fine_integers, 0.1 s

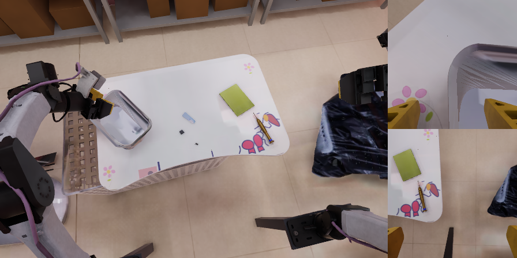R 274 -356 306, 48 0 -88, -2 -100 -1, 94. L 506 253 46, 30 -60 -74, -79 -59 16, 57. Camera 100 45 714, 35 -7 -93, -21 -98 0
27375,-35635,30618,-30372,314,-7772,9440,50610,25315,4605,23321,-10774,7755,5689

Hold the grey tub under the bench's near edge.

27374,-35632,30620,-30371,314,-7773,9440,50613,25328,4579,23327,-10755,7748,1358
